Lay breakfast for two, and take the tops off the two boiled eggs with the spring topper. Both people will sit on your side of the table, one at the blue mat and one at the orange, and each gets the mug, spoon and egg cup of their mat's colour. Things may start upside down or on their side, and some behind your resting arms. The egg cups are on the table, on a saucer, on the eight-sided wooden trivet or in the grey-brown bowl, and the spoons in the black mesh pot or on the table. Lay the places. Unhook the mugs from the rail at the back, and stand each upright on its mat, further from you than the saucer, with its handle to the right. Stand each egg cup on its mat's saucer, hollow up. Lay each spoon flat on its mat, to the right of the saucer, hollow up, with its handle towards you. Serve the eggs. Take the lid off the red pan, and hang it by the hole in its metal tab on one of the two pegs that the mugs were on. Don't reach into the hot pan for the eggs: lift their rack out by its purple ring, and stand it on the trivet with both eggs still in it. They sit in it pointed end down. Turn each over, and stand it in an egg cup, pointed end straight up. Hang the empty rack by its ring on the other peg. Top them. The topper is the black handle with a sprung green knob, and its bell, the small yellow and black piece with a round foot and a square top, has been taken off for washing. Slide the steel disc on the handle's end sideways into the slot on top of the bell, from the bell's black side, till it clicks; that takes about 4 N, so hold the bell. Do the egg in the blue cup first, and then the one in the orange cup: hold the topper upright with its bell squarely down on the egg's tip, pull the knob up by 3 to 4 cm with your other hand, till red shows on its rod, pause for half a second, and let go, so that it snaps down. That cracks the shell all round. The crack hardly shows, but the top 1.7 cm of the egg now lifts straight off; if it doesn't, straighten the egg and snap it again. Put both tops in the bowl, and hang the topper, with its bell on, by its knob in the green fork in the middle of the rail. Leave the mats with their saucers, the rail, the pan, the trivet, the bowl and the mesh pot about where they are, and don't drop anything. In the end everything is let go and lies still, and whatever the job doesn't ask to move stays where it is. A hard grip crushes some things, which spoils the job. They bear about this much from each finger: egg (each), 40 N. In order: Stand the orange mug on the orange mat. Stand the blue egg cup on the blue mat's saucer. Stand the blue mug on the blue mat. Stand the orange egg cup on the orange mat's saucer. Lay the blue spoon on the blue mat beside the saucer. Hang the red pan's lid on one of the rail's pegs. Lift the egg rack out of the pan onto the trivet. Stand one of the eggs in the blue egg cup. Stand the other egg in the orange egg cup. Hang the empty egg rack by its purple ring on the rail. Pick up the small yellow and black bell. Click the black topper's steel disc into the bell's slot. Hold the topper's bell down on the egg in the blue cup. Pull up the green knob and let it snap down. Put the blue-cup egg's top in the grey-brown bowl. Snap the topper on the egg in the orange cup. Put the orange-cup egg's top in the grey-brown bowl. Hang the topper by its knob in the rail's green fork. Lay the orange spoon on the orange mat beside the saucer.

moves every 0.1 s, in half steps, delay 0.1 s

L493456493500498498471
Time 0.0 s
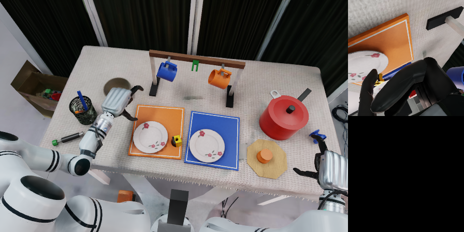C562 R605669306448555565539447575104e614612226 L467681357568571520520456587102e401617289

L486410488502494498471
L515426494503488492491
L550466495500482488500
L571486488498482486500
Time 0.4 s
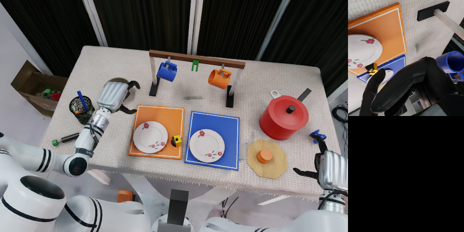C562 R605669306448555565539447575104e614612226 L469669355568569525514454588072e399613288

L576488494495482480500
L576496496493482477500
L566500497493484481500
L557494500487484478500
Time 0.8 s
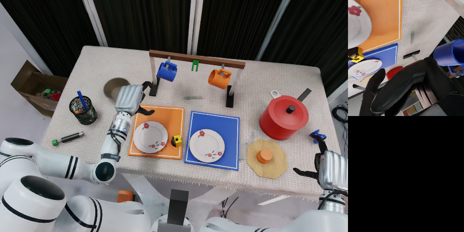C562 R605669306448555565539447575104e614612226 L483668354572561532497456590072e409627288

L551488503480484472500
L549482503478486469500
L543482502478486469500
L539480505478486469500
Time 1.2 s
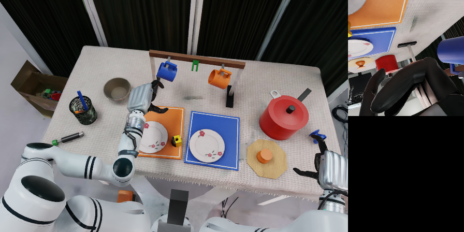C562 R605669306448555565539447575104e614612226 L493665355579551533480471594072e419634289

L541482503476488469500
L539480503476488471500e542502525
L539480503476488471500e545496532
L541480505478488471500
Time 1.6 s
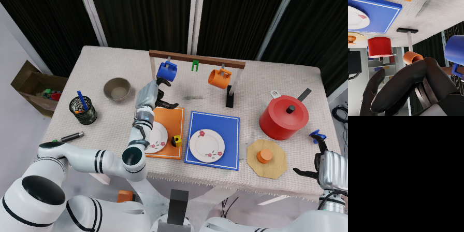C562 R605669306448555565539447575104e614612226 L501661356586539533468492594072e427637291

L541482505478486471500
L541482503476486471500e546494526
L539484503476488471500e541484533
L537484505476488473500
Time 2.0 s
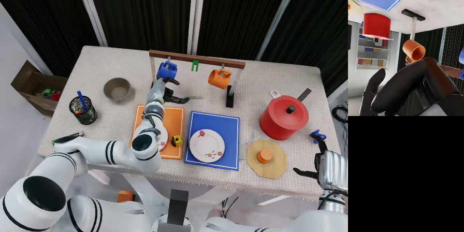C562 R605669306448555565539447575104e614612226 L509658357590526536460515590072e436637295

L535484505476486471500
L539482503476488469500e535484523
L539482503476488471500e530474530
L537482505478488475500
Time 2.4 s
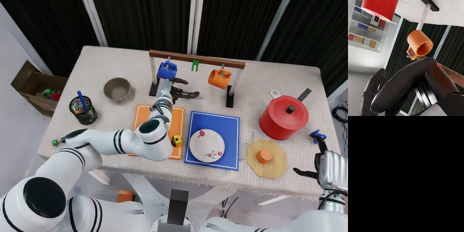C562 R605669306448555565539447575104e614612226 L517654358590513541458540581072e444635299

L537482505478488473500
L539484503476488471500e527480519
L539484503476488471500e522472525
L538490511482492470500
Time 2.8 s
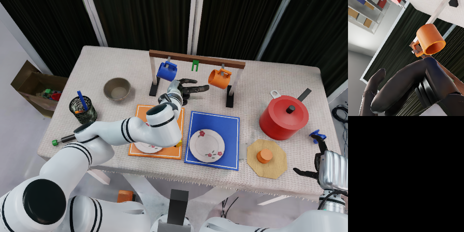C562 R605669306448555565539447575104e614612226 L524650359588502548461561569072e450632302

L539498519484494468500
L524526531501504476500e461506495
L512546543518514483500e428508492
L499546534517514494500
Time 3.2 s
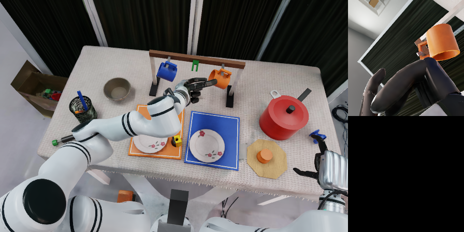C562 R605669306448555565539447575104e614612226 L531652364586486548474570566072e447632302

L498538531518514496500
L498538533522516495500
L492542531520512497500e464492501
L498522516512508498500e478478517
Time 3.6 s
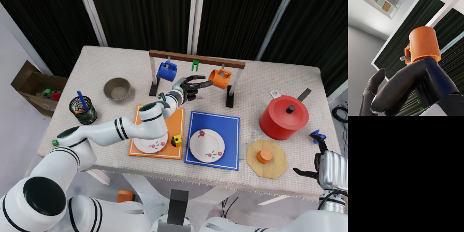C562 R605669306448555565539447575104e614612226 L530661371590477538483562577072e438634299

L502518512512510502500
L500516514512508500500
L496522515510506499500
L501516510508506499500e497492506
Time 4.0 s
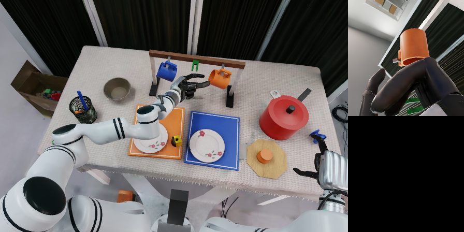C562 R605669306448555565539447575104e614612226 L529665374591474531488555583072e435632300

L501514508506506499500e497488510
L501512508508506501500
L499512508506504501500
L501512506506504499500e502498502
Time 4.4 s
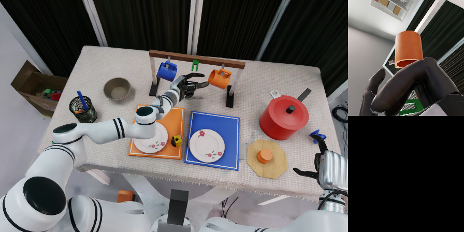C562 R605669306448555565539447575104e614612226 L529668376592472527491551586072e435632300

L501508506506504499500
L500506502505504503500
hold
hold
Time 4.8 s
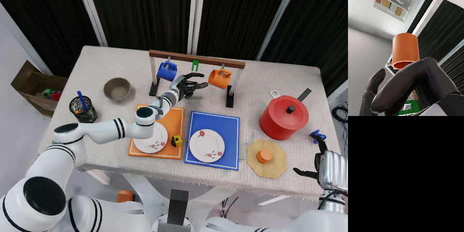C562 R605669306448555565539447575104e614612226 L529669377592471524493549587072e436632301

hold
L521494503
L541488505498502500500
L543486504
L533490506
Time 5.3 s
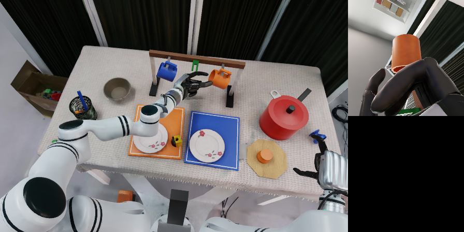C562 R605669306448555565539447575104e614612226 L534668378593471523493549587072e439630303

L515498506500500500460e514484516
L504500499500500500460e504486512
L498502500501500504460
L498500500500500500460
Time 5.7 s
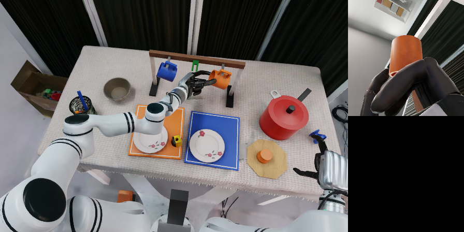C562 R605669306448555565539447575104e614612226 L537667378593471524494550587056e441628305

L498500500500500500460
L496496486
L495492475
L495492478
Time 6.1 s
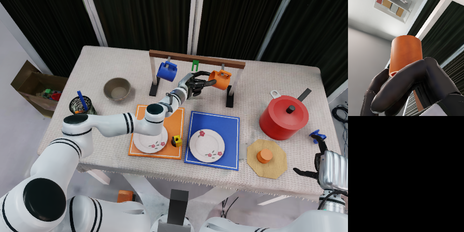C562 R605669306448555565539447575104e614612226 L537666377593471524494550587056e441628305

L496496482
L497498480
L498498482e493488509
L496498486e493484511
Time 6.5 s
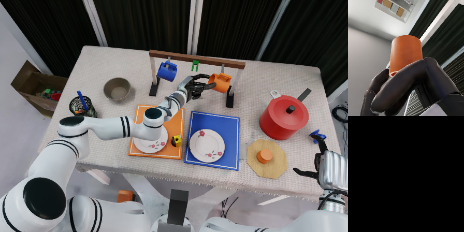C562 R605669306448555565539447575104e614612226 L536665373593471524493550586056e438628304

L498498486
L498496486
L498496486
L497498492
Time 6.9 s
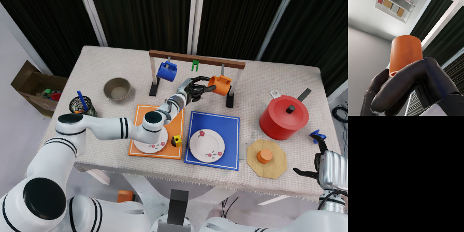C562 R605669306448555565539447575104e614612226 L536665370593471524493550586056e437627305

hold
hold
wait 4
L485514496504500516490
L471530492506498529490
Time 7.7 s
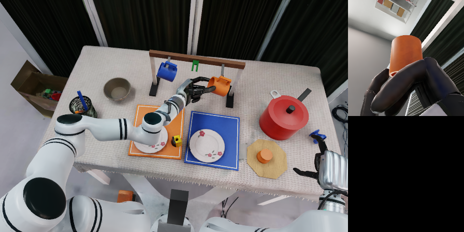C562 R605669306448555565539447575104e614612226 L535665369593473523493549587056e437627305

L460534491507498533490
L460534489507498533490
L456532492507498535490
L456532490507498535490
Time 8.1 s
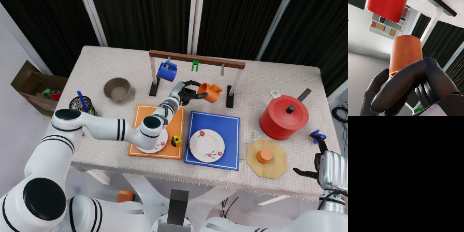C562 R605669306448555565539447575104e614612226 L527672367597495523481541589056e436624307

L452530490507498533490
L450530491505500534490e502476514
R524516511499510504463 L449524493504500532490e502476516
R547530522495522509463 L449520495504498532490
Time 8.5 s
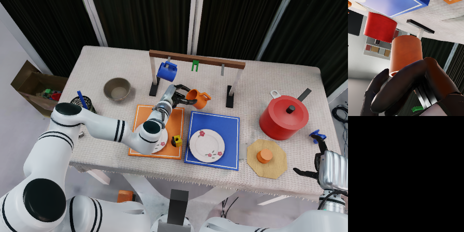C562 R606669306449555566540447575094e614612226 L517678365595518524472531591056e436620309

R541528521495520509486 L465516495503498522490
R541528521495518509500 L465512495503500522490
R550534526495522511500 L455514492502500528490
R541526521497520508500 L461510495503498522490
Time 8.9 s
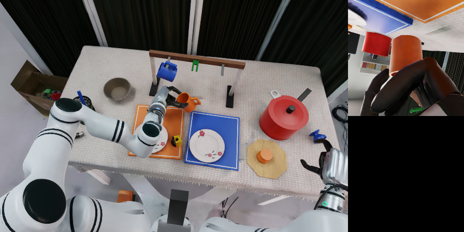C562 R615675310455555571553453570066e613615228 L509682364590535525466523591056e436618311

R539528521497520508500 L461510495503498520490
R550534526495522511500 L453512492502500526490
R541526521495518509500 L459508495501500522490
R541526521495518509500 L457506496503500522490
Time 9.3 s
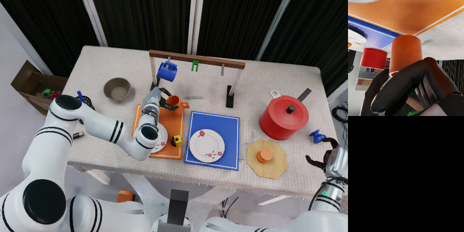C562 R624681315462554575566458563066e612619231 L500684362583550526462515591056e436616312

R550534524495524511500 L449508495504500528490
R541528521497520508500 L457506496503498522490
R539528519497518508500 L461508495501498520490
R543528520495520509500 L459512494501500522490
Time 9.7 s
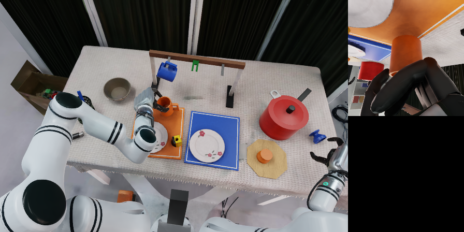C562 R633687319470554579576464554066e611622235 L491686361574562527460507591056e436614313

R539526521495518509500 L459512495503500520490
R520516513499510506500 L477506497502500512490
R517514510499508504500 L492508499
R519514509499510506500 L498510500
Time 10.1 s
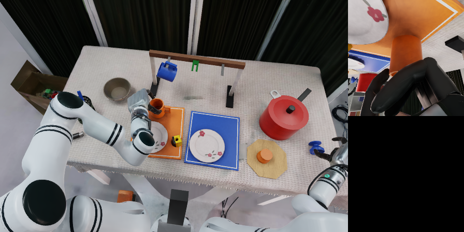C562 R640691322476555580583469546066e610624239 L484687361566570528460502591056e437614313

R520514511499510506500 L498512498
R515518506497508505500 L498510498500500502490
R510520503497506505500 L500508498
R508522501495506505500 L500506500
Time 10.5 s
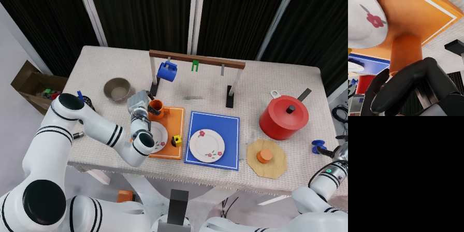C562 R644692325480554582586470541066e609625242 L484689360565570528460501591056e437615312

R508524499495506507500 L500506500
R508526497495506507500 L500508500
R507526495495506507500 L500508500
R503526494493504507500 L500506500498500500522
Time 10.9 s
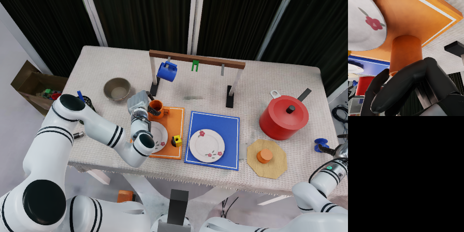C562 R646692326482553582588471538066e609625244 L483690361565570528460501592056e437616312

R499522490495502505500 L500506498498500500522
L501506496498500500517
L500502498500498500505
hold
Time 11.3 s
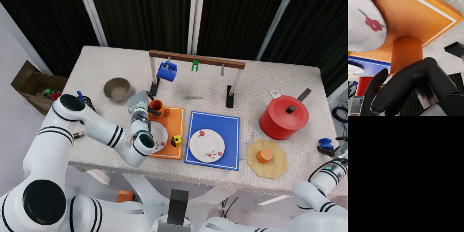C562 R646696325481555581589474538066e609626244 L483691361565571528460501592066e437616312

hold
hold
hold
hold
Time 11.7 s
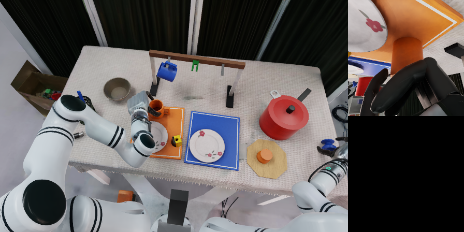C562 R646696325481555581589474538066e608626244 L483691360565571528459501591066e437616312

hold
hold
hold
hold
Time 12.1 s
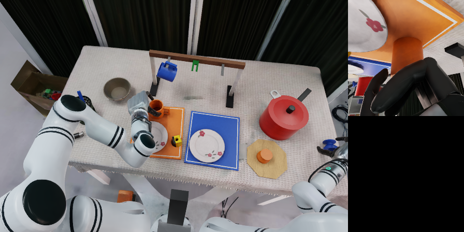C562 R646696325481555581589474538066e609626244 L483691360565571528459501591066e438616312

hold
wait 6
R507478481499510504500
R513456462499518508500
R518454467501518506500
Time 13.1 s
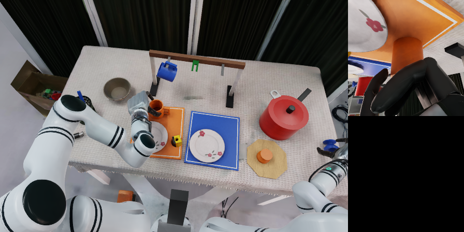C562 R646693323483556581591477535066e609624243 L483691360565571528459501591066e438616312

R517482474499522508500
R511502478500528514500
R511510478500534516500
R508516483500534516500
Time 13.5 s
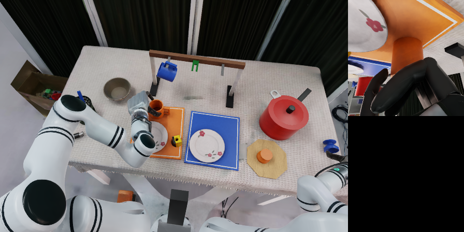C562 R649690316494556583597483519066e611622241 L483691360565571528459501591066e438616312

R508516485500534516500
R508518483498534516500
R507512489500526512500 L492490497
R503508494499516508500 L485484494
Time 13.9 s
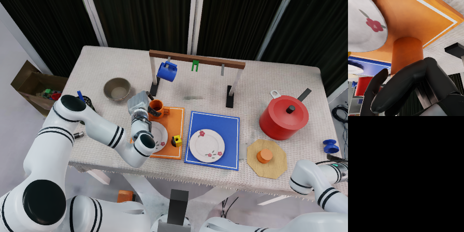C562 R651694313507556582600494496066e609625246 L483691360565571528459501591066e437616312

R501504496499510506500 L481482495
R502504498501508506500 L483486496
R502504498501508504500 L487488496
R500504500501506504500 L487490496
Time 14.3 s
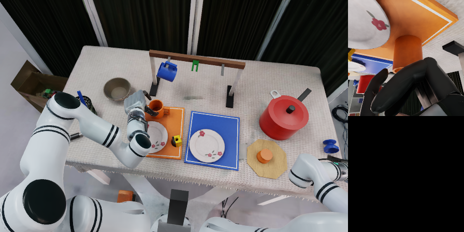C562 R652695311511557581599497488066e608626247 L481688359565571528459501591066e435614313

R500502500501506504500 L487490496
R502502498501506504500 L488490498
L490490497
L494494499
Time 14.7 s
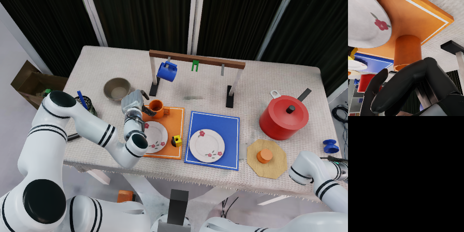C562 R652696311513557581599500484066e608626248 L479686358565571528459501591066e433613313

hold
hold
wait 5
R499512522
R496524545
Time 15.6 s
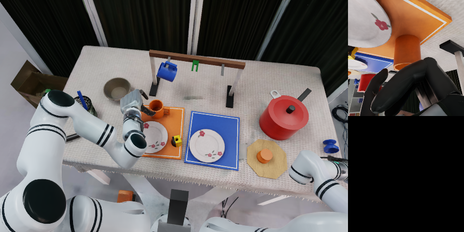C562 R652696311514557581599500484066e607626249 L478685358565571528459501591066e432612313

R493524549
R497520537
R502516526
R499516524
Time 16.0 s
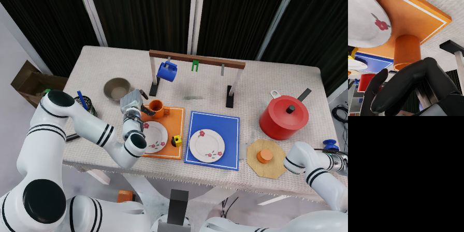C562 R652700319514557581599500484066e604629257 L478685358565571528459501591066e432612313

R500510514500500500460
R499504504502500500460
R500500500502500500460
R500500500500500500460
